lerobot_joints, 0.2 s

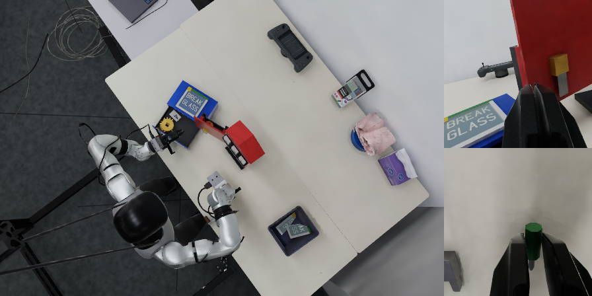R joints -92 -41 86 -9 35 70 47, 266 -82 46, 1 -1 -100, 100 1 1, 10. L joints -7 73 -55 -7 -21 -54 51, 266 203 141, 96 -20 22, -16 -97 -19, 0. Camera 229 -99 1504, 9 12 -99, 80 -60 0
{"right_j1.pos": -91.5, "right_j2.pos": -40.7, "right_j3.pos": 86.4, "right_j4.pos": -8.6, "right_j5.pos": 35.4, "right_j6.pos": 69.6, "right_j7.pos": 46.7, "right_grip.pos": 13, "left_j1.pos": -7.2, "left_j2.pos": 73.3, "left_j3.pos": -55.0, "left_j4.pos": -6.5, "left_j5.pos": -21.5, "left_j6.pos": -54.0, "left_j7.pos": 51.5, "left_grip.pos": 0}

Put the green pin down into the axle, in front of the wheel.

{"right_j1.pos": -88.1, "right_j2.pos": -43.6, "right_j3.pos": 77.9, "right_j4.pos": -12.5, "right_j5.pos": 38.6, "right_j6.pos": 74.4, "right_j7.pos": 39.7, "right_grip.pos": 0, "left_j1.pos": -7.2, "left_j2.pos": 73.3, "left_j3.pos": -55.0, "left_j4.pos": -6.5, "left_j5.pos": -21.5, "left_j6.pos": -54.0, "left_j7.pos": 51.5, "left_grip.pos": 0}
